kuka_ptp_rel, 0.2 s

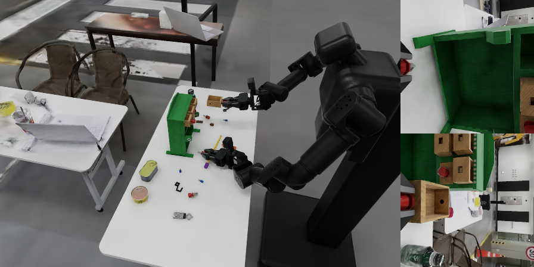R joints -11 -52 52 -119 -47 -1 -51, 473 -173 201, 97 5 -22, 6 -100 1, 20. L joints -33 22 -89 -60 55 -30 34, 524 46 22, 93 -27 -24, -28 -96 -1, 19. Camera 330 950 1042, 17 -70 -69, -97 -24 0

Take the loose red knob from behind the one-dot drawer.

R: GRIP(9.2)
L: PTP_REL {A1 0.19, A2 -0.16, A3 0.08, A4 0.15, A5 -0.05, A6 -0.31, A7 0.19}
L: GRIP(34.5)
